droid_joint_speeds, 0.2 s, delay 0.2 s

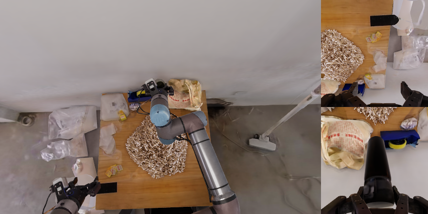R joints 107 -55 59 -137 -102 14, 823 19 367, 70 -1 -71, 2 100 0, 61. L joints 71 -126 113 -103 -83 -16, 374 358 405, 46 -2 -89, 1 100 -2, 88. Camera 467 25 1280, 25 -1 -97, -3 -100 0

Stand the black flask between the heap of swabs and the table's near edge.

[0.00, 0.00, 0.00, 0.00, 0.00, 0.00, 0.76, 0.00, 0.00, 0.00, 0.00, 0.00, 0.00, 0.00]
